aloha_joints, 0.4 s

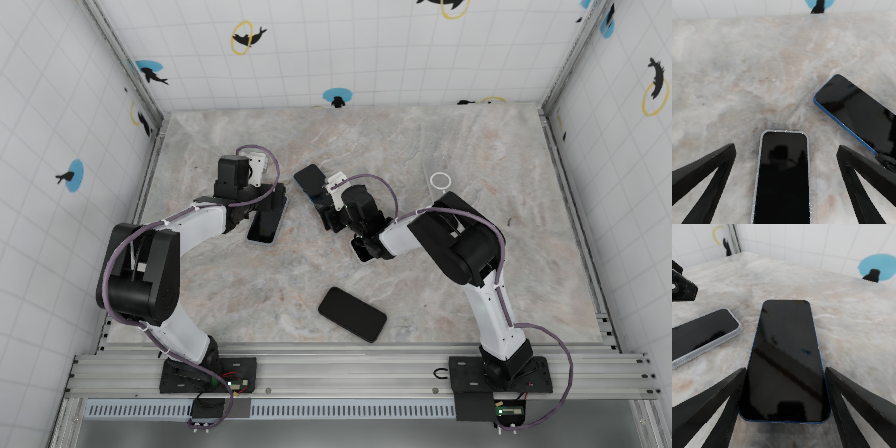R joints 43 125 61 37 4 4, 421 53 41, 71 54 -44, 60 -80 0, 71. L joints -13 96 51 1 3 -2, 427 208 85, 68 -20 -70, -21 -98 7, 92. Camera -163 -14 951, 49 5 -87, 1 -100 -5
[-0.223, 1.680, 0.891, 0.011, 0.056, -0.038, 0.99, 0.744, 2.182, 1.061, 0.654, 0.064, 0.065, 0.77]

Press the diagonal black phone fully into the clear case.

[-0.223, 1.680, 0.903, -0.008, 0.056, -0.038, 1.00, 0.743, 2.127, 1.071, 0.681, 0.064, 0.063, 0.32]
